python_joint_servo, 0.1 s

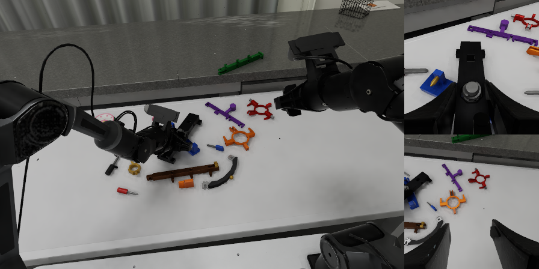R joints 9 48 -46 -1 46 0, 247 -246 244, 69 10 -72, 16 -99 3, 45. L joints -40 116 -53 -8 -32 1, 406 2 34, 75 -46 -48, -52 -85 1, 34. Camera -172 -31 582, 72 -4 -70, -9 -99 -4
right.servo_j([0.149, 0.835, -0.797, -0.009, 0.802, 0.008])
right.gripper.move(0.045)
left.servo_j([-0.690, 2.022, -0.928, -0.142, -0.554, 0.022])
left.gripper.move(0.034)

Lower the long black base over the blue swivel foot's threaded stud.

left.servo_j([-0.690, 2.022, -0.920, -0.140, -0.549, 0.020])
left.gripper.move(0.000)
